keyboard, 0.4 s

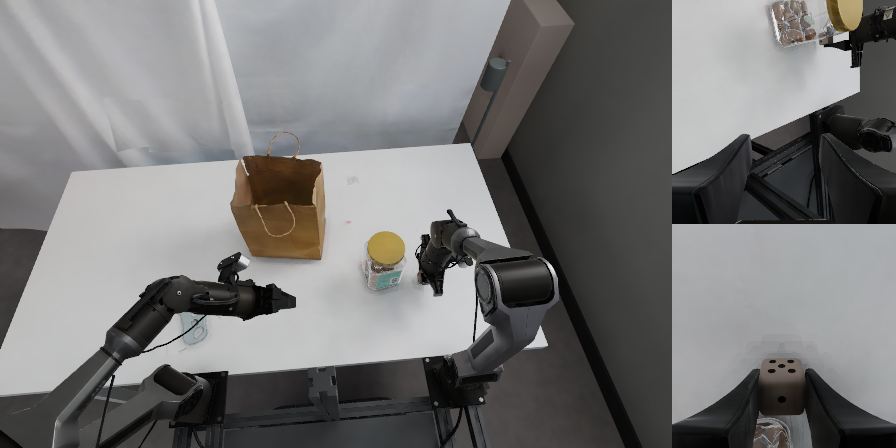R 226 882 379, -2 100 -1, 7 -1 -100, 29. L -124 695 238, 69 71 16, 72 -69 -6, 50. Camera 923, -1 85 52, 100 2 0

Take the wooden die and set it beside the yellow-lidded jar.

R> f3 x29
